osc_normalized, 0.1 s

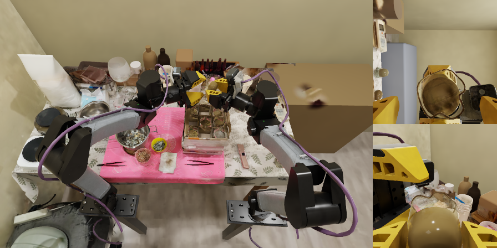R 337 -88 298, 53 84 -2, 84 -53 -2, 43. L 340 -48 297, 40 -92 -2, 2 -2 100, 70. Camera -171 -28 840, 55 3 -84, 5 -100 0

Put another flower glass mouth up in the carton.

[0.000, 0.000, 0.000, -0.001, 0.005, 0.000, 1.00, 0.013, -0.011, 0.000, 0.000, 0.000, 0.000, -0.51]
